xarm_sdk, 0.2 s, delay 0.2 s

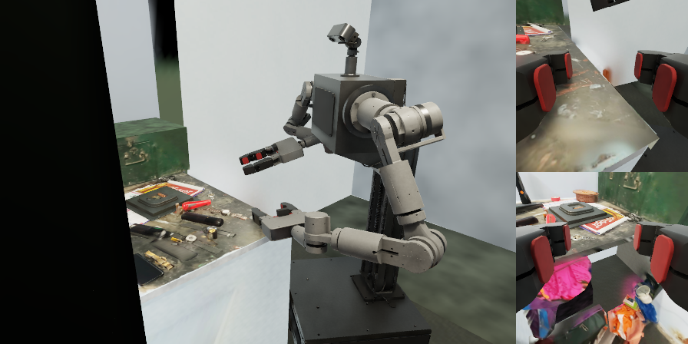R 364 -358 117, 95 5 -31, 7 -100 6, 106. L 282 -32 28, 17 -96 -21, -99 -17 1, 106. Camera 459 1214 656, -10 -93 -34, -99 10 0
right.set_servo_cartesian([363.6, -358.1, 116.8, 168.4, -71.7, 15.2])
right.set_gripper_position(850)
left.set_servo_cartesian([281.7, -31.9, 28.5, 176.6, -78.1, -76.8])
left.set_gripper_position(850)

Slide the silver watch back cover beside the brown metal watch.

right.set_gripper_position(848)
left.set_servo_cartesian([282.4, -9.2, 26.5, 172.7, -77.2, -72.9])
